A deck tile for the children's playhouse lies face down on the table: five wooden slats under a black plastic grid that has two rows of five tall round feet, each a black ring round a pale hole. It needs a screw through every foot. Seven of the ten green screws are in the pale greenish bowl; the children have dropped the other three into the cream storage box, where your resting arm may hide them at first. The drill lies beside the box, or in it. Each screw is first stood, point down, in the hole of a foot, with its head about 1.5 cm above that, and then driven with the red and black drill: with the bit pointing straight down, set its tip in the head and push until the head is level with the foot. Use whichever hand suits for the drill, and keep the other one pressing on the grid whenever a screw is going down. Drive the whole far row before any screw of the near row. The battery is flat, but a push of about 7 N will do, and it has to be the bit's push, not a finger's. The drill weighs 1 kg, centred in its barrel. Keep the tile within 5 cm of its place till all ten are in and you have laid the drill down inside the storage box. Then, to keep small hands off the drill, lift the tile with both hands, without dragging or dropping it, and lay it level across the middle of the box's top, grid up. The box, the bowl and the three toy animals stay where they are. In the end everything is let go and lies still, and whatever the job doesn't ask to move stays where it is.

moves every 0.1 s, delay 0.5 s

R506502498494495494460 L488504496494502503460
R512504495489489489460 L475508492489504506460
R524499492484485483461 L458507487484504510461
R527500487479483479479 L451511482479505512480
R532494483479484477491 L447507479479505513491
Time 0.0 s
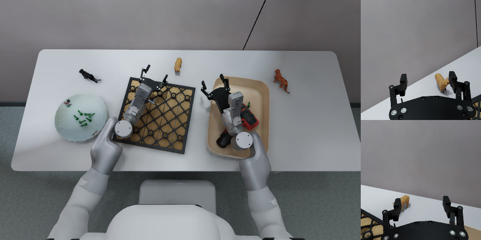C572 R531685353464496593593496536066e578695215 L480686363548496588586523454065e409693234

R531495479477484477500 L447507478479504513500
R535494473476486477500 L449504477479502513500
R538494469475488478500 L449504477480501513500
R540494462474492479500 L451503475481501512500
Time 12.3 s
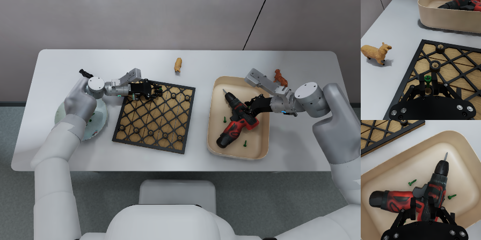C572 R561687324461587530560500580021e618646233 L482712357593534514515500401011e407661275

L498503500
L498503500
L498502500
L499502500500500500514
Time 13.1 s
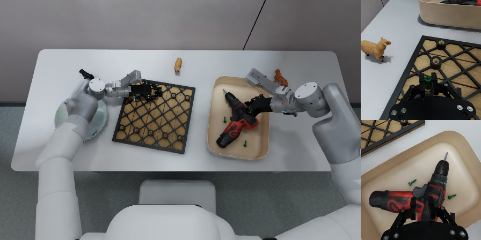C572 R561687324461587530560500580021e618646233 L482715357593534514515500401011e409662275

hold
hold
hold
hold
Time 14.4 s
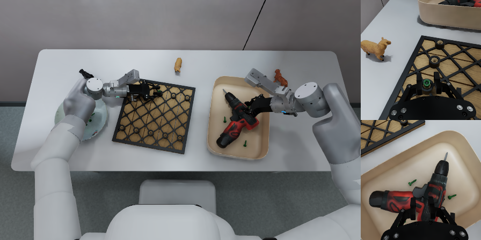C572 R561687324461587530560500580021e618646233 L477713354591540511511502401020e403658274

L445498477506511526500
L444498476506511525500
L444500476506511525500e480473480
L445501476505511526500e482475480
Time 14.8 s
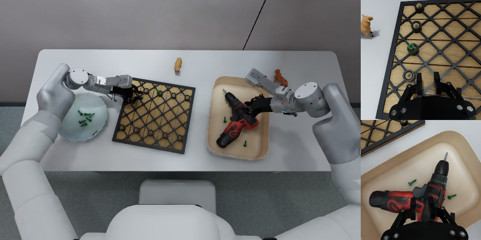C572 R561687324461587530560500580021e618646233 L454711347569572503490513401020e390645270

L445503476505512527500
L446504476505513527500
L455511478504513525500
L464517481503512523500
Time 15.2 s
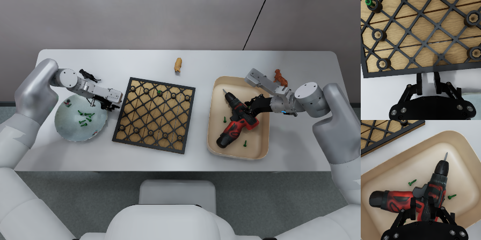C572 R561687324461587530560500580021e618646233 L430713337538593502468514406020e380636263

L483512488501507512500e498494497
L499503495500502502500e500494500
L501497502
L503498501
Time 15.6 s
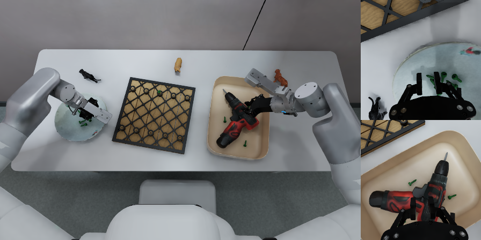C572 R561687324461587530560500580021e618646233 L407716329499600506448505415020e375630257

L503499500
L503499500
hold
hold
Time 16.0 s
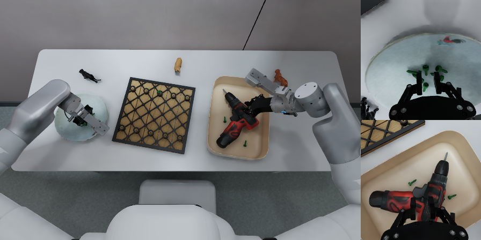C572 R561687324461587530560500580021e618646233 L402719327489599508443500418020e374628255

hold
hold
L500506500
L500511500500499500500
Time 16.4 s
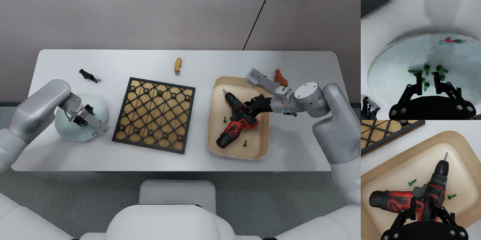C572 R561687324461587530560500580021e618646233 L403719327489599508443500418020e374628255

L499512499
L498510500
L497507501e503494506
L497507501e504493506
L496505502
L498506502
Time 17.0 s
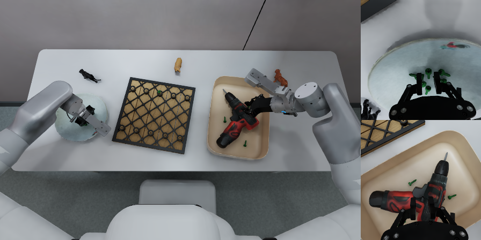C572 R561687324461587530560500580021e618646233 L403721326489599508443501418020e374628256

L498506501
L498504500500499501495
L497502500500499501495
L498501500499499500494
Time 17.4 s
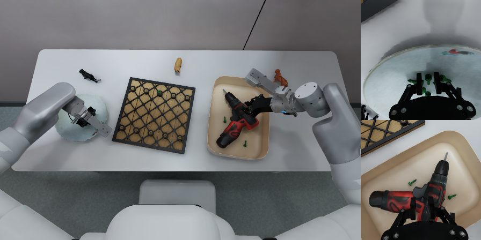C572 R561687324461587530560500580021e618646233 L403724327489599508443501418020e375628257

L499501500499500500494
L498501501500500501495
L498501501500500501495
L499501500500500500495
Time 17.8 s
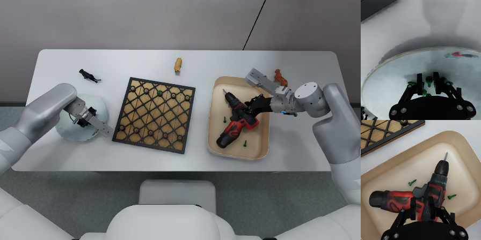C572 R561687324461587530560500580021e618646233 L403726327489599508444501417016e376628258

L499500500500500500495
L499500499500500500507
hold
hold
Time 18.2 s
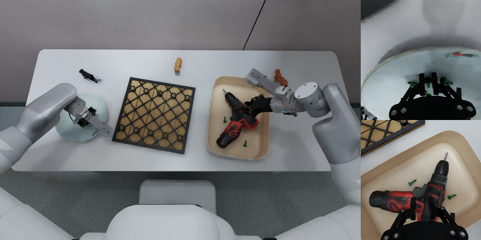C572 R561687324461587530560500580021e618646233 L403726327489599508444500417011e376628258

hold
hold
hold
hold
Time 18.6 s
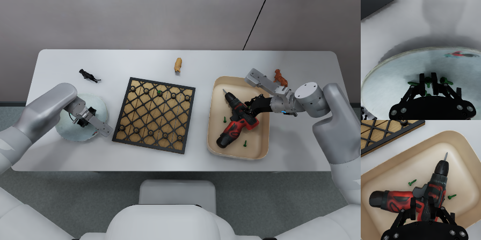C572 R561687324461587530560500580021e618646233 L403726327489599508444500417011e376628258

hold
L501492500
L501484500
L515475510501493489500
L529471519502487478500
L535470528502485474500
L539472529501484473500
L544477531500485474500e508501512
L545481531499486474500e510503515
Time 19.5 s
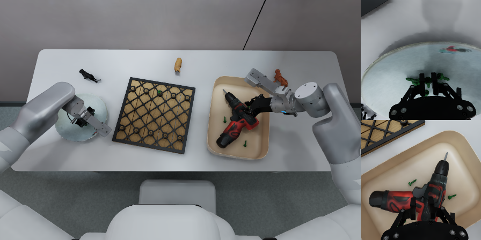C572 R561687324461587530560500580021e618646233 L406721326495600506446502416011e375627257

L546486530498486474500
L546491530498486474500
L548496530497486473500
L549499529495485473500
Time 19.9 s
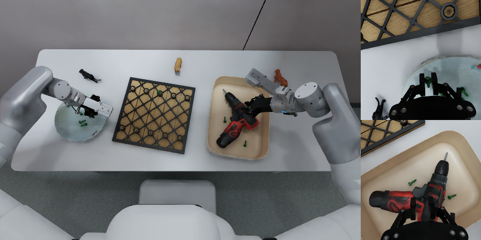C572 R561687324461587530560500580021e618646233 L426709338537593509474519405011e377628259

L548504528494485472500
L548506527494485471500
L537515521494486475500
L529520515494488479500
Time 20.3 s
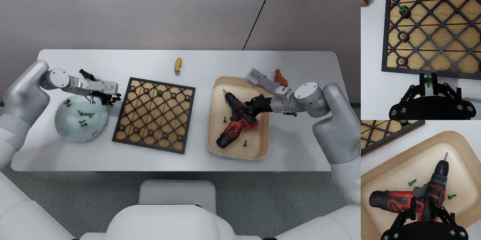C572 R561687324461587530560500580021e618646233 L444704348564575515499520402011e381633264

L514516508496493489500
L504508502499498497500
L499498503
L499498503
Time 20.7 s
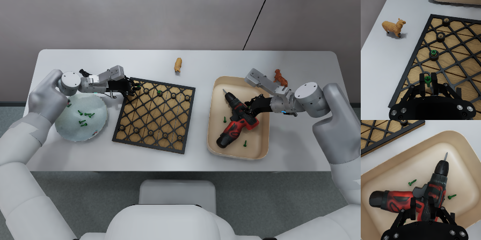C572 R561687324461587530560500580021e618646233 L463705358585546525525507403011e388644269

L499498503
L499498503
L499499502
hold
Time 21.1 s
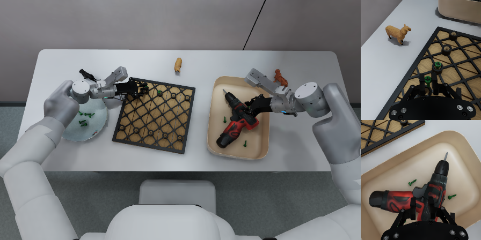C572 R561687324461587530560500580021e618646233 L467709359587539528531500405011e392650270

hold
hold
L499504501
L499508501
L499510500
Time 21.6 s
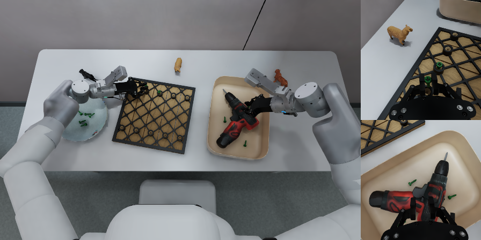C572 R561687324461587530560500580021e618646233 L466709360587539529531501405011e392650271

L500508500
L500507500
L500507499
L499508498
L500506498
L500503499
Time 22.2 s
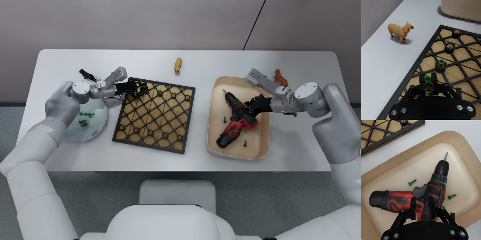C572 R561687324461587530560500580021e618646233 L466712361587539529532501405011e394652271

L500502499
L500502499
L500502499
L500501499499500500514
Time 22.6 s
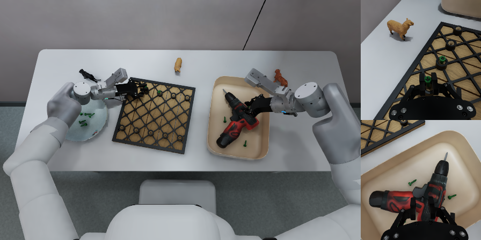C572 R561687324461587530560500580021e618646233 L466714361587539529532501405011e395653271

L500501499499500500509
L500500499500500500505
hold
hold
